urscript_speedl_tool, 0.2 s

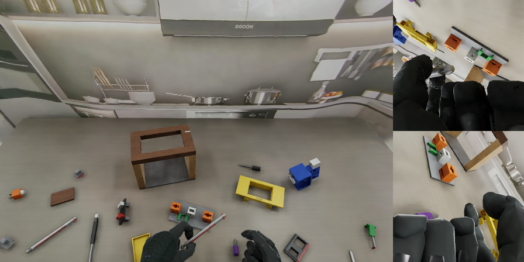R 142 611 245, -44 -31 84, 5 -95 -32, 15, tips -15 -136 175, -15 -163 174, -15 -132 119, 0 -126 108, 13 -127 98. L -1 590 222, 92 24 30, -34 15 93, 6, tips -1 148 183, -4 163 177, -9 142 118, 2 139 106, 16 129 87. Camera 694, 1 69 72, 100 -1 0

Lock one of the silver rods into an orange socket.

speedl(in_tool([0.000, 0.000, 0.000, 0.00, 0.00, 0.00]), a=5) # right
rq_move(210) # right
set_thumb([0.000, 0.000, 0.000]) # right
set_index([0.000, 0.000, 0.000]) # right
set_middle([0.000, 0.000, 0.000]) # right
set_ring([0.000, 0.000, 0.000]) # right
set_little([0.000, 0.000, 0.000]) # right
speedl(in_tool([-0.021, 0.035, -0.036, -0.13, 0.14, 0.68]), a=5) # left
rq_move(255) # left
set_thumb([0.000, 0.000, 0.000]) # left
set_index([0.000, 0.000, 0.000]) # left
set_middle([0.000, 0.000, 0.000]) # left
set_ring([0.000, 0.000, 0.000]) # left
set_little([0.000, 0.000, 0.000]) # left
